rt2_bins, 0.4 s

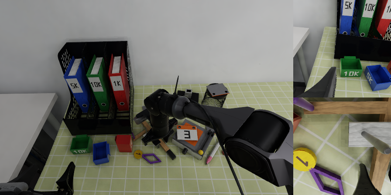R 316 -3 13, -7 -5 -100, 58 -81 0, 35. L 172 294 156, 96 -2 -29, 0 -100 9, 100. Camera 23 24 591, 67 4 -74, 0 -100 -5

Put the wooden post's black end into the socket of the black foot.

0 127 129 128 127 130 128 244 128 128 128 128 128 128 0
